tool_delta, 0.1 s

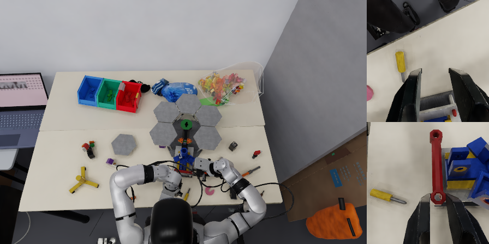R 59 1016 290, -73 68 5, 10 4 99, 15. L -31 1016 200, -2 99 -10, -92 2 38, 28. Camera 1102, 1 88 47, 100 -1 0

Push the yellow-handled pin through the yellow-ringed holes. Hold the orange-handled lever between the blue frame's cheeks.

R503506507498496498485 L505500507501502501499
